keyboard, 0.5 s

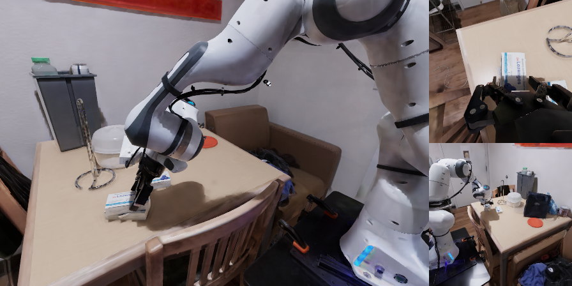R -228 433 490, -48 86 -16, -31 0 95, 88. Camera 481, 2 42 91, 100 -6 0

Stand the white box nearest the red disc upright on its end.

> x1
